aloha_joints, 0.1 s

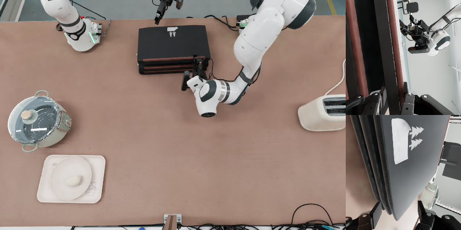R joints 109 45 10 -93 -35 77 56, -72 -77 103, 80 -44 -41, 48 5 88, 63. L joints -25 48 -14 -104 -37 82 71, 191 137 104, -98 -13 -16, -17 12 98, 30. Camera 854 30 1052, -34 -1 -94, 1 100 -2
[-0.436, 0.843, -0.237, -1.807, -0.642, 1.433, 1.247, 0.34, 1.899, 0.791, 0.178, -1.627, -0.613, 1.338, 0.982, 0.71]

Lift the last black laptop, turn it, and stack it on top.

[-0.439, 0.853, -0.240, -1.795, -0.646, 1.438, 1.243, 0.00, 1.899, 0.791, 0.178, -1.627, -0.613, 1.338, 0.982, 0.72]
